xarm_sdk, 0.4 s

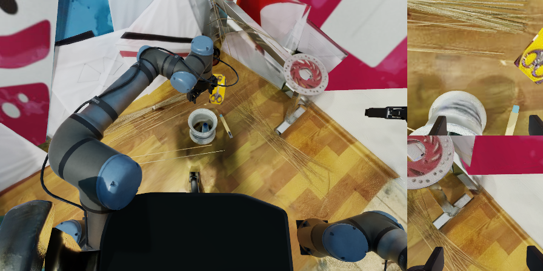R 382 -544 425, 49 -2 -87, -1 -100 1, 88. L 594 17 167, 0 1 -100, 57 -82 -1, 87. Camera 73 3 986, 37 1 -93, 1 -100 0
right.set_servo_cartesian([382.1, -544.0, 424.7, 179.1, -29.4, -0.3])
right.set_gripper_position(850)
left.set_servo_cartesian([594.2, 16.9, 167.1, -179.6, -0.4, 34.9])
left.set_gripper_position(847)

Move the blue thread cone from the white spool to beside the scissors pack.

left.set_servo_cartesian([584.5, 23.9, 174.8, -179.6, -0.4, 37.4])
left.set_gripper_position(850)
